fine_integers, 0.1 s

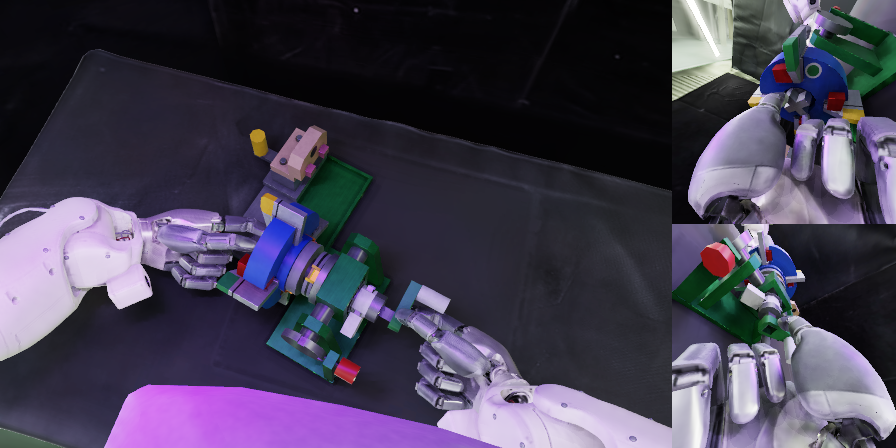R 374 -36 110, 30 95 -7, -20 14 97, 23, tips -43 -78 198, -41 -110 199, -21 -75 99, -2 -79 92, 15 -87 82. L 421 165 101, -15 -97 18, 44 -23 -87, 39, tips -49 73 199, -48 124 200, -20 75 102, 0 77 96, 19 83 84. Camera 187 3 796, 38 9 -92, 24 -97 0
37383,-3606,10956,672,20647,18515,2321,-4297,-7821,19754,-4121,-11026,19915,-2098,-7528,9893,-216,-7884,9249,1478,-8697,8162,42075,16525,10082,5937,17685,-22013,3940,-4889,7347,19872,-4813,12380,20009,-1968,7469,10204,42,7654,9563,1873,8310,8443

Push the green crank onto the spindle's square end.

37474,-3300,10950,677,20654,18522,0,-4321,-7768,19778,-4093,-10961,19890,-2098,-7528,9893,-215,-7882,9250,1471,-8706,8155,42069,16519,10085,5936,17684,-22026,0,-4923,7278,19889,-4832,12421,20016,-1975,7479,10193,32,7669,9546,1873,8310,8443
